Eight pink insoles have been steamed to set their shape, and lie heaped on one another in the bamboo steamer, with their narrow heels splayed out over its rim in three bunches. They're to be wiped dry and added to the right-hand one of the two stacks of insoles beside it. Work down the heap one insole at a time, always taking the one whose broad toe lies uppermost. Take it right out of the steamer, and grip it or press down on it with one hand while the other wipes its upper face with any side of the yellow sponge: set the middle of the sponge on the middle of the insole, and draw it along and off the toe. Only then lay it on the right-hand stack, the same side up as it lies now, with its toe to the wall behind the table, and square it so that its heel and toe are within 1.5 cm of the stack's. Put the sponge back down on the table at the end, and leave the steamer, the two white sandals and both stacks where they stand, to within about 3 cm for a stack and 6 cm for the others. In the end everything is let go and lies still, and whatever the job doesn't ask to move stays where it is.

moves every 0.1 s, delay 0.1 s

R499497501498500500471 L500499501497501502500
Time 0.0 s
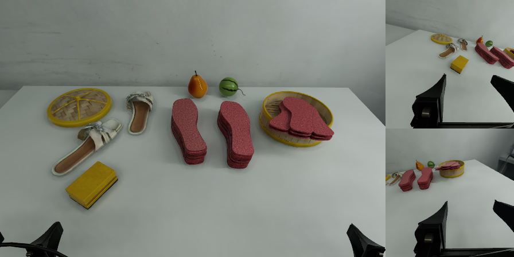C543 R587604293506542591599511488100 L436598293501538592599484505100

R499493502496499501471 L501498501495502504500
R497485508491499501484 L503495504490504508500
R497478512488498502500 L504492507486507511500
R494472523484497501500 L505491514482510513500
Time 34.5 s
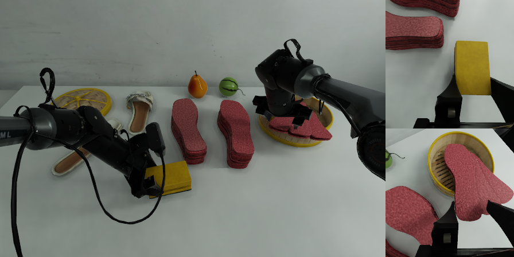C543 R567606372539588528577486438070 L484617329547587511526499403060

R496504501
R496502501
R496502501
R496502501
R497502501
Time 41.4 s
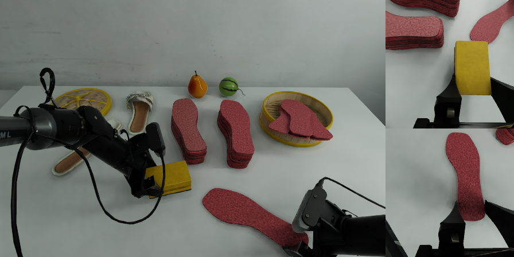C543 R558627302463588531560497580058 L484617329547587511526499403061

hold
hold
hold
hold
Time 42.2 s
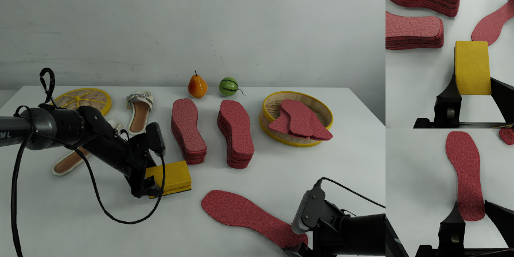C543 R558627302463588530558497581058 L484617329547587511526498403061

R500500501 L508500498
R500501501 L516500495
R500502500 L537500487
R500503500 L554500480
R500503500 L569500475
R501504500 L576500474
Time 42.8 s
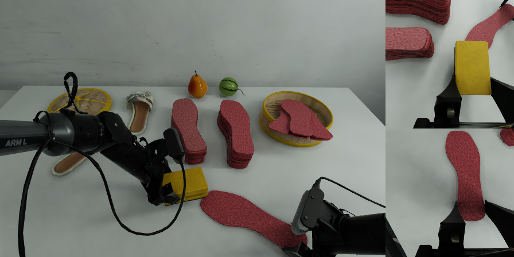C543 R558628302462588530557496582058 L499617322547588509524497403061

R501503499 L580499475
R502503499 L581500476
R502502499 L571504480502497499490
R502502499 L562507483502498499490
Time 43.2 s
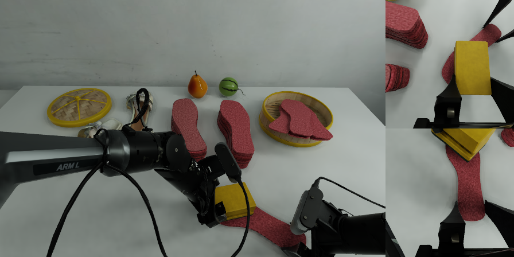C543 R557628303462587530557496582058 L522617313546588509524498403061

R502502499 L540514492
R502502499 L522519498
R503502499 L510517503
R502502499 L506513504
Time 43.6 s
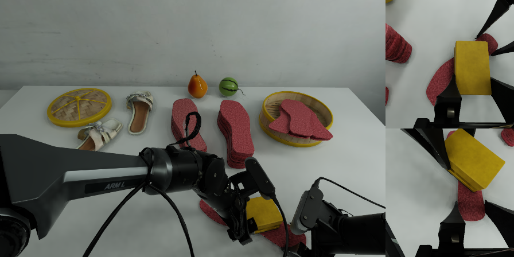C543 R557628302462588530557497582058 L533622309545588510525499403061

R502501499 L497509506
L488507508
L471507515
L455506523
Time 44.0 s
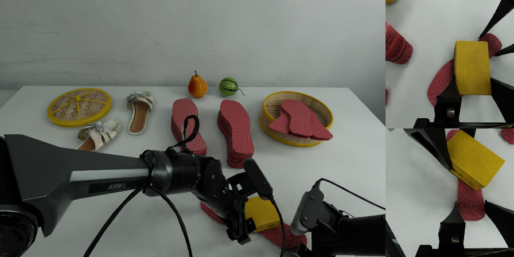C543 R558628302462588530558497581058 L532623310547588511524499403061

L445507527
L443507526
L455506518
L467505512
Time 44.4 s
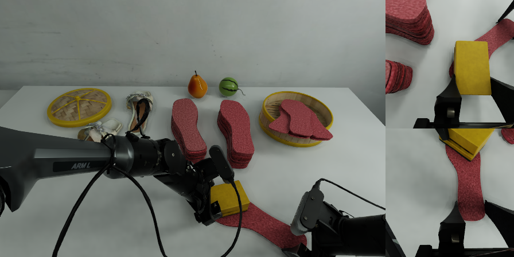C543 R558628302462588530558497581058 L513623321547587513526501403061

L482505505
L492504500
L497504498
L498504498
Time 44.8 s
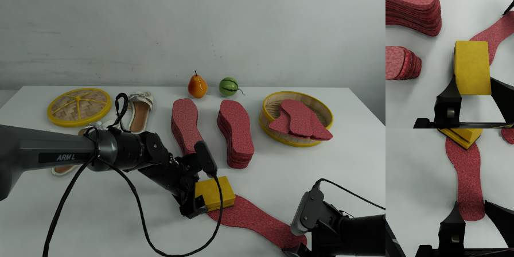C543 R558628302462588530558497581058 L510624322547587513525500403061

L498504498
L498504498
L499503498
L499503498
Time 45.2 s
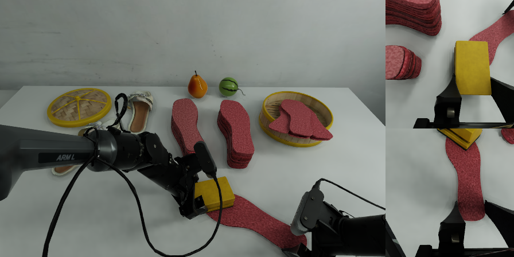C543 R558628302463588530558497581058 L509624322547587513525500403061

L499502498
L500502499
L500502499
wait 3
L494501502
L488501505
L473500512
L462498518
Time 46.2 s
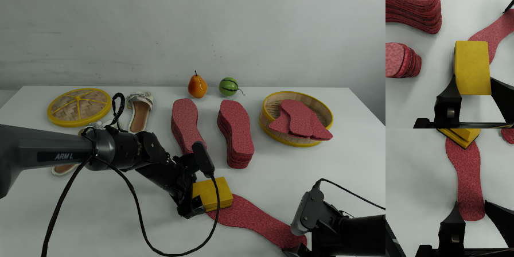C543 R558628302463588530558497581058 L507624323548587511525499403061

L463497518
L470496514
L484496508
L492496505
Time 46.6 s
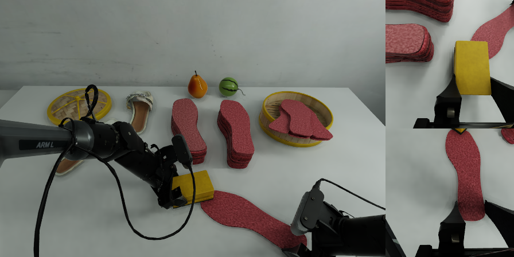C543 R558628302463588530558497581058 L496624327548587510526497404061

L497496504
L499495504
L500495504
L500495504
L500495503
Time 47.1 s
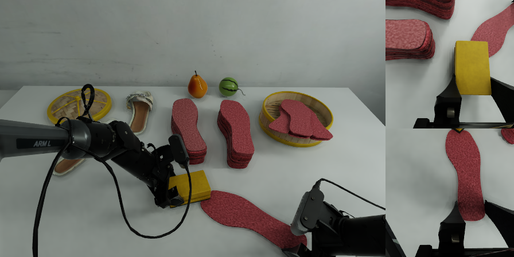C543 R558628302463588530558497581058 L496624327547588510526497403061

L500496503
L501496503
L501497503
L501498502
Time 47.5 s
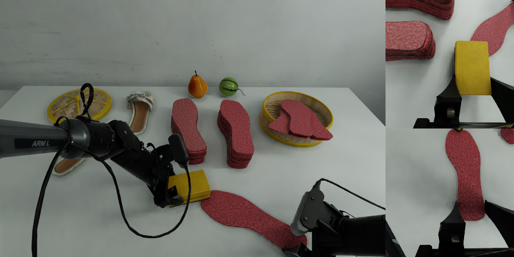C543 R558628302463588530558497581058 L495623328547588511525498403061

L501498502
L501498502
L501498502
L501499502
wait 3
L495497501
L490494501
L478488502
L468485500
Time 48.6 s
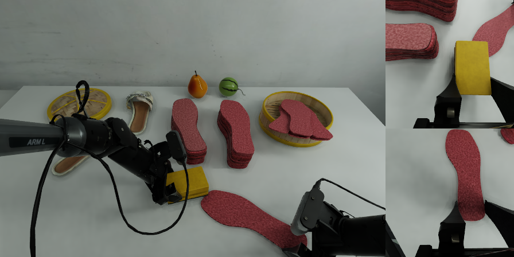C543 R558628302463588530558497581058 L494621329547587513526500404061

R499494501502500503500 L470487498
R499487502504500506500 L476492496
R494474510506502509500 L487498494497501501490
R489463516506504512500 L494502493497501501490
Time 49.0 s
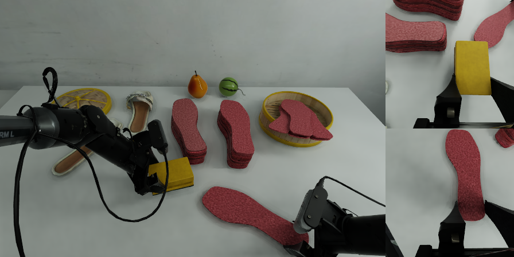C543 R558625303461585534559495581058 L485616331548587514527501404061

R484453530506508513500 L498503493
R482446540506511512500 L499503494
R479452550503519510500 L499503494
R476459557500525508500 L499503494
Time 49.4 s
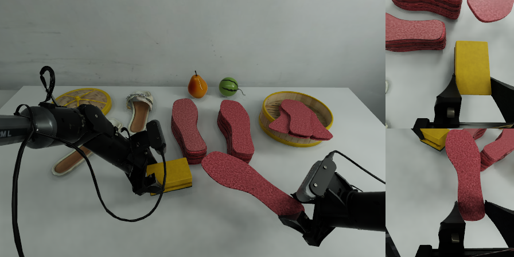C543 R554612314455578544567496574058 L484616330547587513526500403061

R479475557497530505500 L499503495
R485488550495528502500 L499502497
R490496535496521501500 L500501498
R491499531496519501500
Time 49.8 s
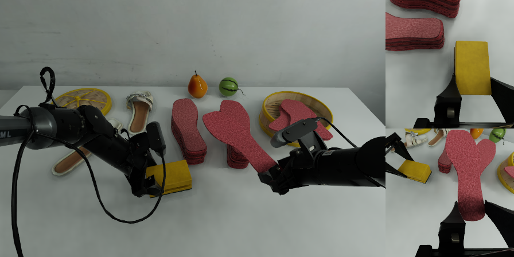C543 R547604331468578553587502550058 L484616329547587512526499403061

R493499524498514501500
R490498532497519501500
R486499545495526501500
R482501557492535502500
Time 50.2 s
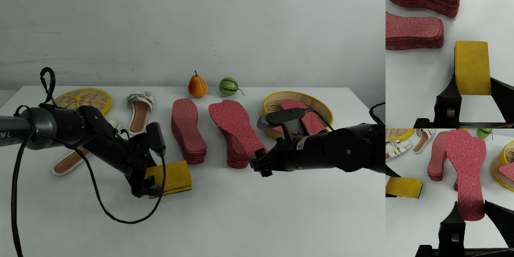C543 R543604341478581555595505531058 L484617329547587511526499403061

R484507553491534502500
R488511544492530501500
R494514525493519500500
R498514511495510500500
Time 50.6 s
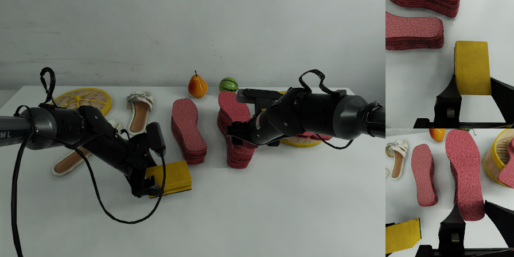C543 R538606355494585552600508499058 L484617329547587511526499403061

R500511503497504499500
R500507502
R500503502
R500501502
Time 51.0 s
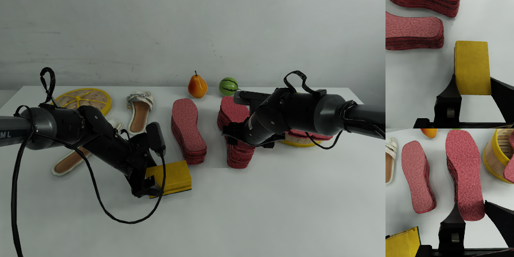C543 R538610357497587549600507493058 L484617329547587511526499403061

hold
hold
hold
hold
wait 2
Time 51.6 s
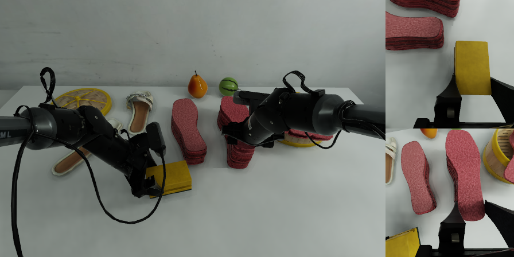C543 R538610357497587550600507493058 L484617329547587511526499403061

hold
hold
R499499500499500500514
R500499500499500500513
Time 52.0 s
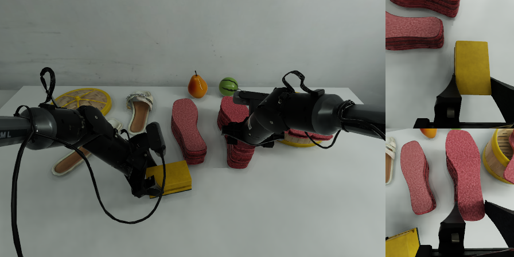C543 R538610357498587550600507493063 L484617329547587511526499403061

R500493499499500500508
R501489499
R514484502496504500500
R527481505493508499500
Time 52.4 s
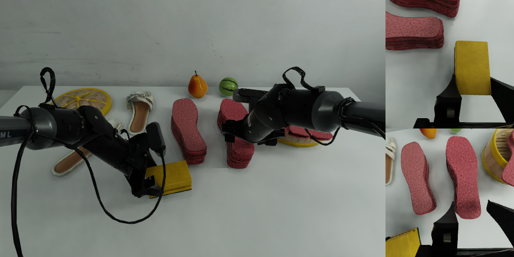C543 R538608358499588548600505493070 L484617329547587511526499403061

R548482509489513498500
R564486511486516498500
R572492512485517498500
R574496512485516498500
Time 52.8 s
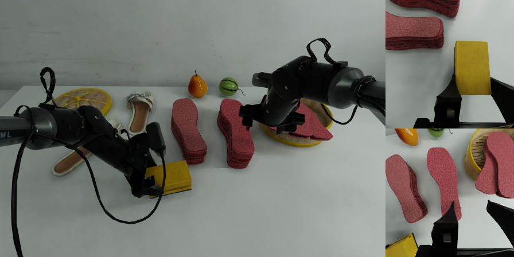C543 R556601362508593537597501476070 L484617329547587511526499403061

R564498510487512498500
R554498507490509499500
R536503504491505501500
R523507502492503502500
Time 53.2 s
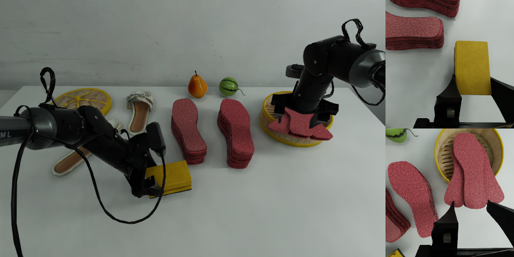C543 R575600366515596525593495464070 L484617329547587511526499403061

R511507500494501502500
R505505498496501502500
R502502498
hold
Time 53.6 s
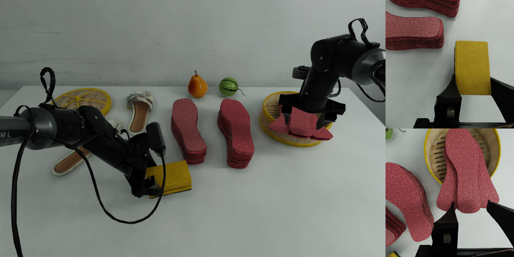C543 R577602366514597520593494463070 L484617329547587511526499403061

hold
hold
hold
hold
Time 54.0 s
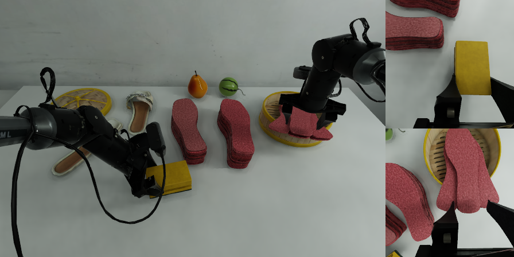C543 R578602366513597520593495463070 L484617329547587511526499403061

hold
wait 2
R501506502500499500500
R502512502499498500500
R503517502498497501500
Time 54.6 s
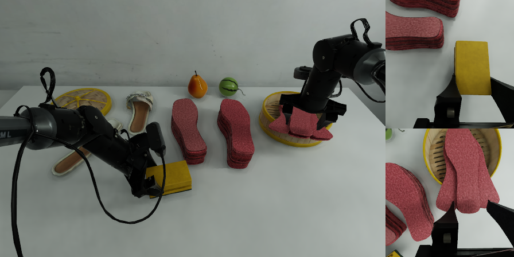C543 R578602366513597519593495463070 L484617329547587511526499403061

R503520504497497501500
R502515503
R500509503
R499502503
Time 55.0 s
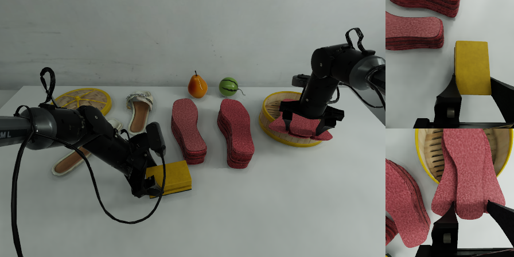C543 R579608366512598515594494466070 L484617329547587511526499403061

R499500503
R499501503
R499501503
R499501503
R500501501
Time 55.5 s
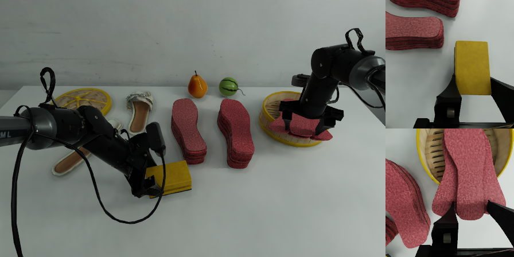C543 R579608367512598516594494466070 L484617329547587511526499403061

hold
hold
hold
hold
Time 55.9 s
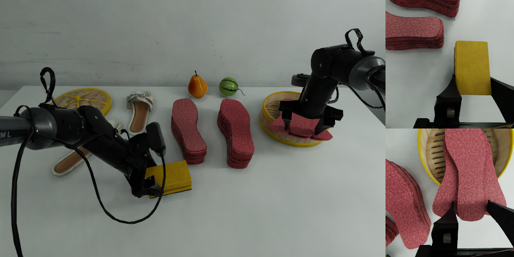C543 R579608367511598517594495466070 L484617329547587511526499403061

R500500499500500500495
R500500499500500500495
R500500499500500500495
R499500499500500500495
R499499499500500500495
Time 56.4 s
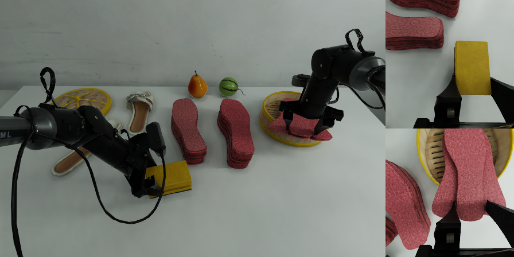C543 R579608367512598517594495466064 L484617329547587511526499403061

R499500500500500500495
R499500500500500500495
R499500500500500500495
R499500500500500500495
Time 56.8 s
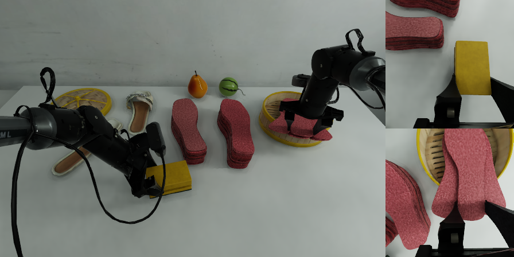C543 R579608367511598517594495466058 L484617329547587511526499403061

R499500500500500500495
R500500500500500500495
R500494499504500499507
R500487499509500498500
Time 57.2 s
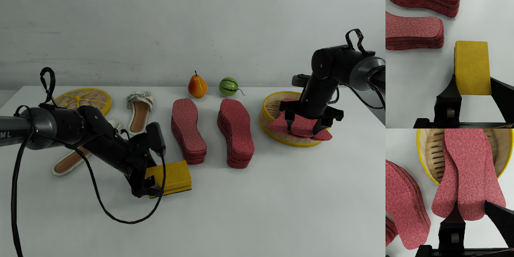C543 R579608367511598517594495466058 L484617329547587511526499403061

R498478493515496497500
R496470489520492496500
R490474476518481497500
R485481465514472498500
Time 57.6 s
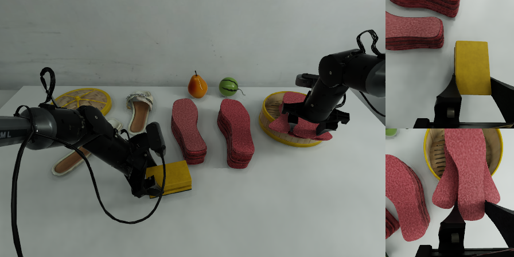C543 R578604362512595530595498470058 L484617329547587511526499403061

R479489450510461499500
R474493440509455500500
R471493435509452501500
R471493435509451501500
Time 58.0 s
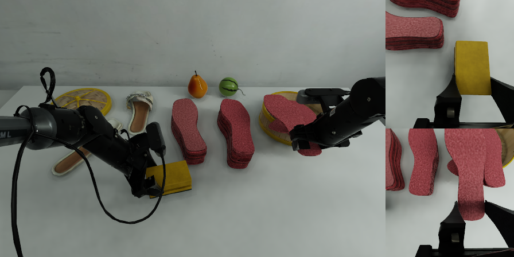C543 R572602343496592540599499513058 L484617329547587511526499403061

R473500435508452501500
R473508434506452501500
R477530442500458498500
R480548449495464495500
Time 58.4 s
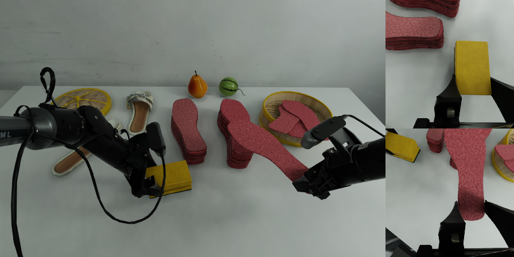C543 R562605318470589534574499567058 L484617329547587511526499403061

R486557463494474493500
R490560474495481492500
R495546489498489494500
R498532498500495496500
